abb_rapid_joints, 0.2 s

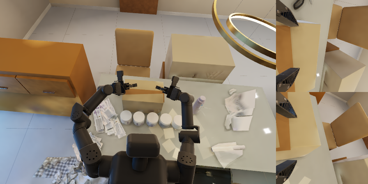R joints -53 -17 11 -70 -80 67 -40, 694 -152 227, 64 31 -70, 1 -92 -40, 108. L joints -75 36 -66 -73 116 38 35, 690 118 248, 64 -34 -68, -9 -92 38, 108. Camera -138 15 1385, 56 3 -83, 9 -100 3
T_ROB_R: MoveAbsJ [-53.1,-17.2,11.3,-70.1,-79.7,67.3,-39.6], vmax, fine, tool0;
T_ROB_R: g_MoveTo 108.0;
T_ROB_L: MoveAbsJ [-74.8,35.5,-66.4,-72.8,116.4,38.3,35.3], vmax, fine, tool0;
T_ROB_L: g_MoveTo 108.0;

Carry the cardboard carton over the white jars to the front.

T_ROB_L: MoveAbsJ [-77.2,38.8,-73.2,-73.5,121.3,33.5,34.9], vmax, fine, tool0;
